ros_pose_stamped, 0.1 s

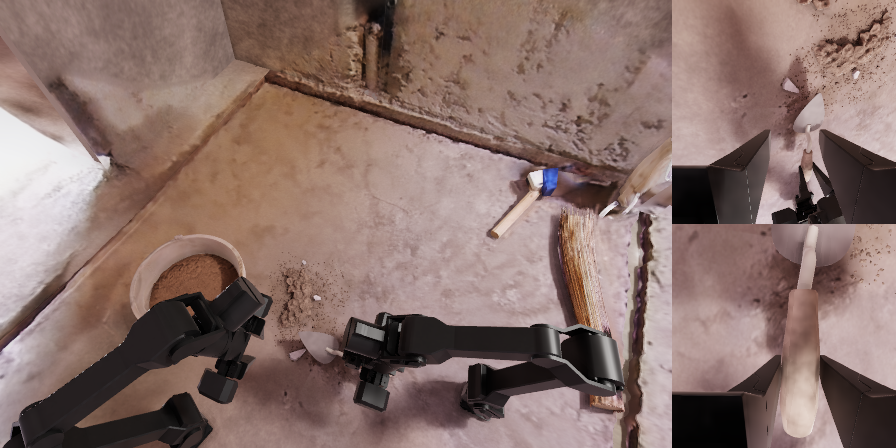R 80 -80 70, 12 26 -96, 92 -40 0, 23. L 103 141 201, 16 -28 -95, 86 -44 28, 34. Camera -140 -3 943, 56 -4 -83, -10 -100 -2
right_pose: {position: {x: 0.0805, y: -0.0795, z: 0.0703}, orientation: {x: -0.828, y: -0.541, z: -0.121, w: 0.079}}
right_gripper: {position: 0.0225}
left_pose: {position: {x: 0.1029, y: 0.1412, z: 0.2013}, orientation: {x: 0.848, y: 0.505, z: -0.001, w: 0.163}}
left_gripper: {position: 0.0342}

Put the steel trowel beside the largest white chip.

right_pose: {position: {x: 0.0578, y: -0.0539, z: 0.0606}, orientation: {x: -0.735, y: -0.659, z: -0.120, w: 0.107}}
right_gripper: {position: 0.0000}
left_pose: {position: {x: 0.1028, y: 0.1413, z: 0.2012}, orientation: {x: 0.848, y: 0.505, z: -0.001, w: 0.162}}
left_gripper: {position: 0.0350}
